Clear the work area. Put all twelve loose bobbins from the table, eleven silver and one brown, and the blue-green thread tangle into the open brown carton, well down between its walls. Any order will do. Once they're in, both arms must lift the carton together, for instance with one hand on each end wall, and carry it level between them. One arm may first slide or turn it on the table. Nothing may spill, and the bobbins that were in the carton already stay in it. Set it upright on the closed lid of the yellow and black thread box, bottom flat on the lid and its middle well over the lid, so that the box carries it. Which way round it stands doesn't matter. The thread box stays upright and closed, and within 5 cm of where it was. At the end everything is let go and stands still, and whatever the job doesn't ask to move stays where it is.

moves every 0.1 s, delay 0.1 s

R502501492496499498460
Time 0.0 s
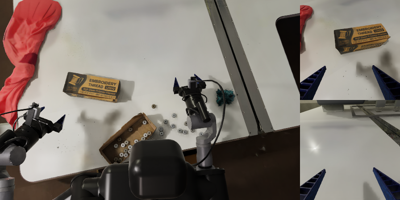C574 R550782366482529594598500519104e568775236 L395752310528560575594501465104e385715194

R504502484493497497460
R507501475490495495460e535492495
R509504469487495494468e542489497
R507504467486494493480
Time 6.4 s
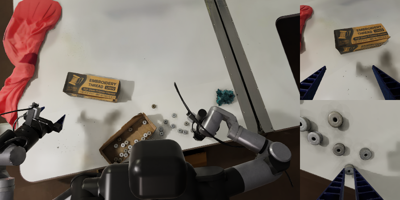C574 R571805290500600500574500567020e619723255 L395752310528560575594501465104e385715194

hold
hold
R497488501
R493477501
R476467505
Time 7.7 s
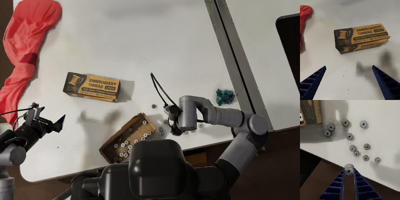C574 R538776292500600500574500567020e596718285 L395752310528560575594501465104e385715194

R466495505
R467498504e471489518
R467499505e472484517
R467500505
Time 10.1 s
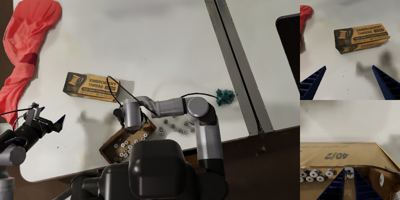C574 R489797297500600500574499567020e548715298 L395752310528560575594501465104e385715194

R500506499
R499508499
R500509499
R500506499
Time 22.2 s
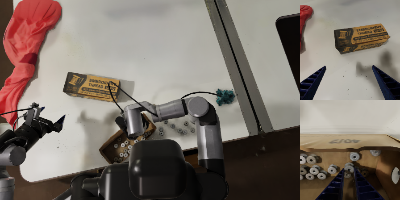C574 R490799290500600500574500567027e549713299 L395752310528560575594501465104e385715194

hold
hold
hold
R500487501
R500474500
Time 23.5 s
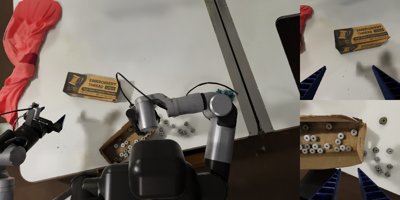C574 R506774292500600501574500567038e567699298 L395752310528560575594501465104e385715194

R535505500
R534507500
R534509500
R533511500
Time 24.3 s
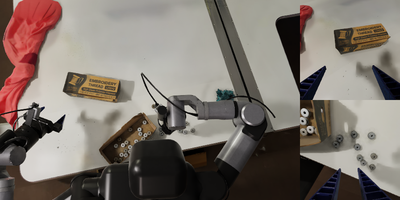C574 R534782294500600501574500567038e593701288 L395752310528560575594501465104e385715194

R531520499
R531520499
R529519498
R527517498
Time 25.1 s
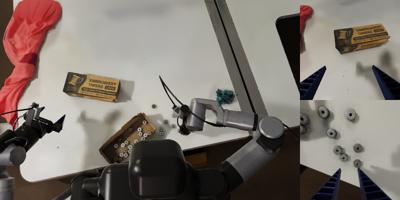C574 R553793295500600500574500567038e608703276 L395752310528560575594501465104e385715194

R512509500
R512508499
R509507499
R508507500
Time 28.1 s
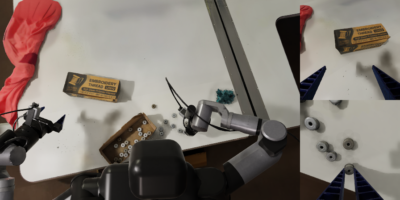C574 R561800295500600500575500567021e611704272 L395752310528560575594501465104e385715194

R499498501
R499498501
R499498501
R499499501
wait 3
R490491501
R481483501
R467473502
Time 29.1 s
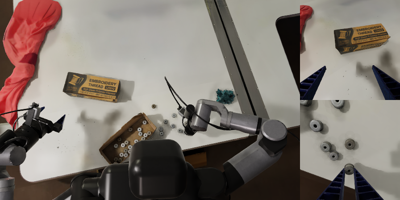C574 R557797295500600499575500566021e608703275 L395752310528560575594501465104e385715194

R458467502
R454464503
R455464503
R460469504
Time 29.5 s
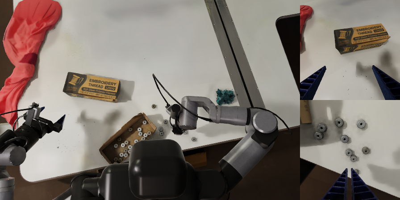C574 R539783294500600499575501567009e599702284 L395752310528560575594501465104e385715194

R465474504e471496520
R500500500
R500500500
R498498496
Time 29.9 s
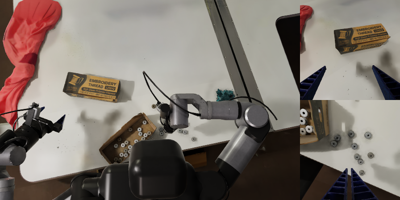C574 R534779294500600499575500567009e593700288 L395752310528560575594501465104e385715194

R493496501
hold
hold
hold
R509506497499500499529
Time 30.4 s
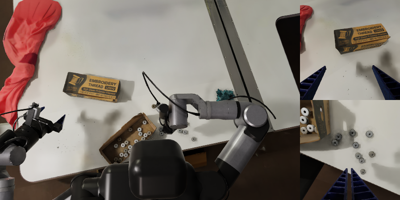C574 R532778294500600500574500567009e594701288 L395752310528560575594501465104e385715194

R518512493499500499529
R525517489500501500517
R527519487
R528520485
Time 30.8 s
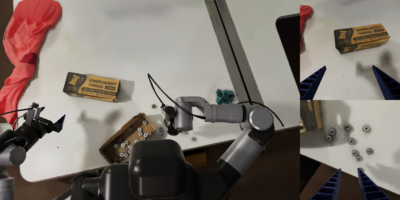C574 R541783292500600501575500566038e600701283 L395752310528560575594501465104e385715194

R527519485
R525518486
R523517487
R520515488
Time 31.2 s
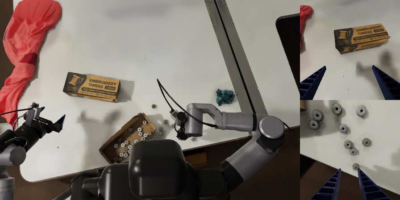C574 R551790288500600501575500567038e608702276 L395752310528560575594501465104e385715194

R518513489
R511508493
R509508494
R509509495
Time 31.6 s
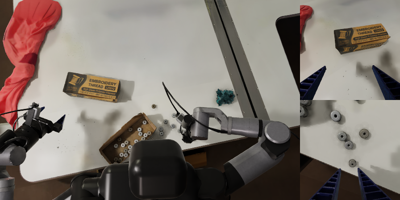C574 R557794286500600501575500567038e612702271 L395752310528560575594501465104e385715194

R508508494
R506507495
R506507495
R506507495
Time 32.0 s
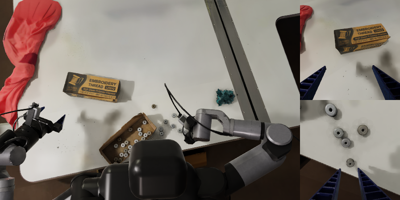C574 R560796284500600500575500566038e613702269 L395752310528560575594501465104e385715194

R503506496
R502506497
R502507497
R502508497
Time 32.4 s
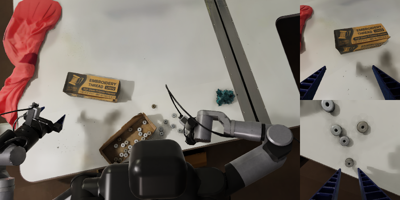C574 R561799284500600500575500567038e614703268 L395752310528560575594501465104e385715194

R502506498
R501503498
R500502499
hold
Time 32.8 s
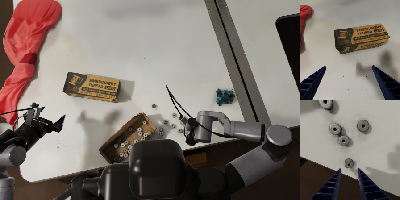C574 R561800284500600500575500567038e614703268 L395752310528560575594501465104e385715194

R500501499
R501501499
R501501499
R501501498
R501501498
R500501498e500505500
R500501498e500505500
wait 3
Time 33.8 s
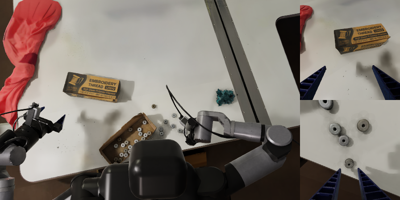C574 R561800283500600500575500566038e614704267 L395752310528560575594501465104e385715194

R501507499
R501512499
R501514498499500499493
R501513499499500499493
R501507499499501500474
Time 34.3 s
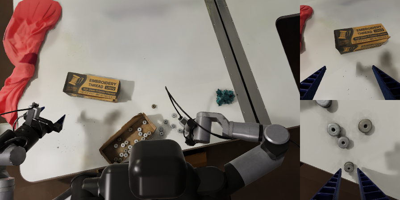C574 R561805284501600500574499567032e614707268 L395752310528560575594501465104e385715194

R501502499499501500478
R500499499500500500489
R500498499500500500490
R500489500500500500490
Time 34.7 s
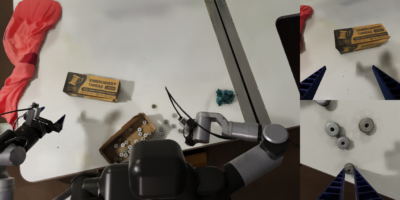C574 R561805283501600499574500567021e614707268 L395752310528560575594501465104e385715194

R501480501500501500490
R500486503
R500495502
hold
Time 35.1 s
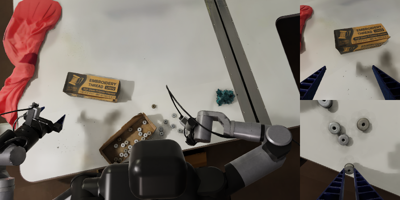C574 R561800283501600499575500566021e614705268 L395752310528560575594501465104e385715194

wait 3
R490492502
R481484504
R466473507
R458467509
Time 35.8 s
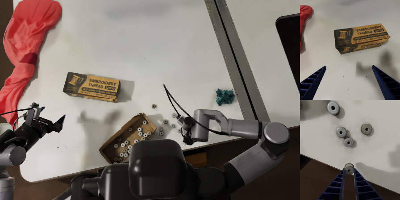C574 R554794283501600498576500566021e609704274 L395752310528560575594501465104e385715194

R454464511
R455464512
R460470511
R465475510
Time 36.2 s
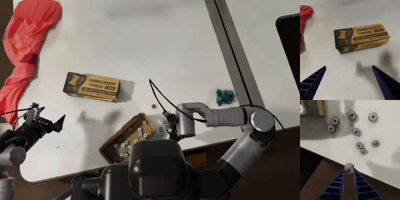C574 R538781286501600499575500566021e598703285 L395752310528560575594501465104e385715194

R468483508
R466488508
R466495507
R466498507
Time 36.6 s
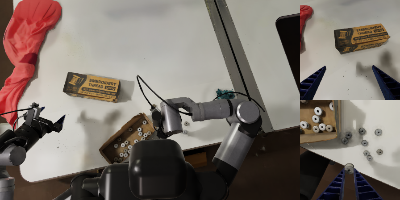C574 R522774288500600499575500567021e582702294 L395752310528560575594501465104e385715194

R467501507
R466501508
R466501507e466492508
R466501507e466490506
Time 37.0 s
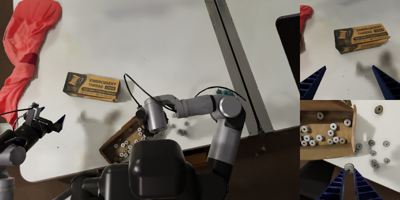C574 R508774290500600499574500567021e568702298 L395752310528560575594501465104e385715194

R467501508
R466501507
R466502507
R467504507
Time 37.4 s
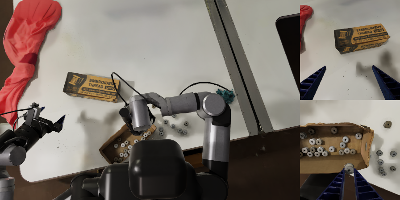C574 R493775292500600499575500567021e554701299 L395752310528560575594501465104e385715194

R472513507
R476521506
R487527503
R495530501
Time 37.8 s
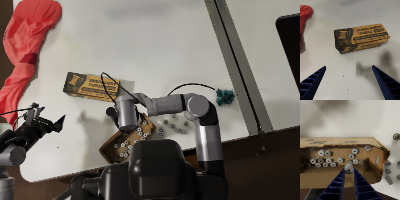C574 R484781294500600500575500567021e544704298 L395752310528560575594501465104e385715194

R500529500
R500526499
R501523499
R501520499
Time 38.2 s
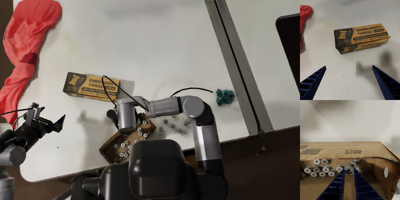C574 R483791294500600500575500566021e543709298 L395752310528560575594501465104e385715194

R500513500
R500511500
R500511500
R501511499
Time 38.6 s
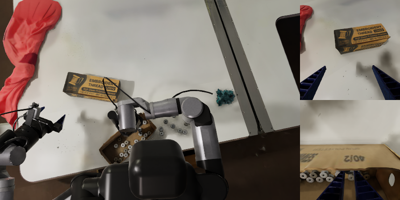C574 R483795294500600500575500566021e543711298 L395752310528560575594501465104e385715194

R500507499
R500507499
R500509500
R501510500
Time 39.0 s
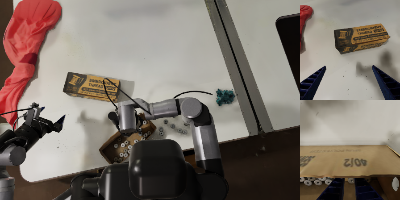C574 R483798294500600500575500566021e542713298 L395752310528560575594501465104e385715194

R501507500
R500502499500500500514
R500499500500500500512
R500500500500500500508
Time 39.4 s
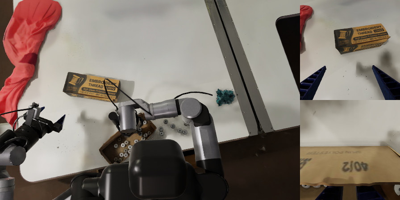C574 R484799294501600500575500566031e542714298 L395752310528560575594501465104e385715194

hold
hold
hold
R500487500
R500474500
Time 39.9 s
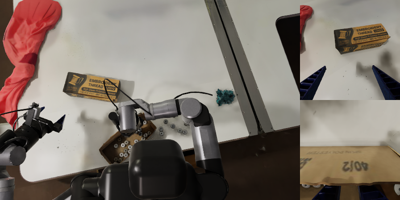C574 R484799293501600499575500567031e543713298 L395752310528560575594501465104e385715194

R499456501
R501446501
R511454504501500501507
R523467504501500501507
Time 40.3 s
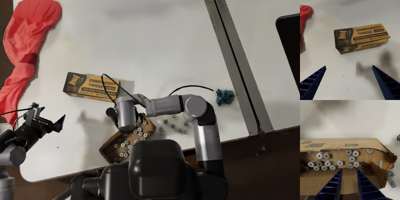C574 R486779294500600500575500566034e547704298 L395752310528560575594501465104e385715194

R532483504
R533493503
R535500502
R535501502
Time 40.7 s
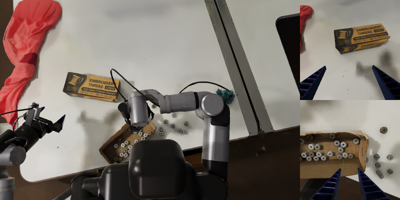C574 R499774297500600500575500566037e560700298 L395752310528560575594501465104e385715194

R535502502
R535503502
R534505502
R534507502e531497490
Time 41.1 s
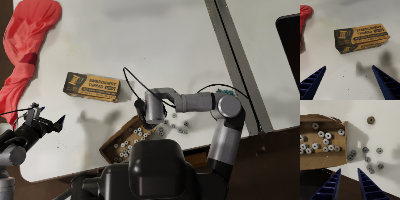C574 R512775298500600500575500567037e572699297 L395752310528560575594501465104e385715194

R533511502e530499489
R534514502
R533516502
R532518502
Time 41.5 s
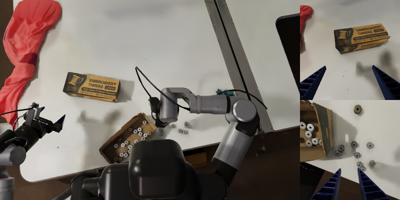C574 R527779301500600501574500567037e586700292 L395752310528560575594501465104e385715194

R531521500
R530522500
R527522500
R525521500
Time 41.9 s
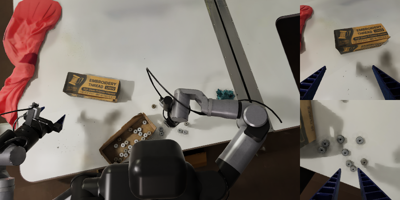C574 R539787303500600501574500567037e596702287 L395752310528560575594501465104e385715194

R522519500
R520516500
R512510499
R511509500e505508495
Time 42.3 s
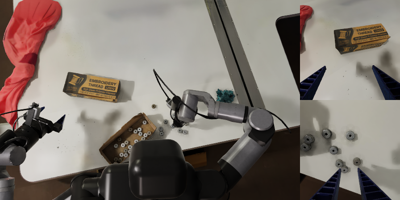C574 R546793303500600500574500567037e600704283 L395752310528560575594501465104e385715194

R511510501e506508495
R510508500
R507507500
R507508500
